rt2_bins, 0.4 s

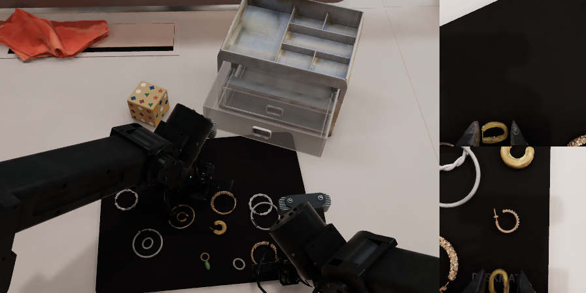R 260 -143 15, 46 3 -89, 9 -100 1, 21. L 407 39 16, 42 -14 -90, -30 -95 0, 24. Camera 0 -13 713, 56 -1 -83, -2 -100 -1

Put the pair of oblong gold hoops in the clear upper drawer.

0 130 128 131 128 126 127 238 130 128 131 128 126 129 221
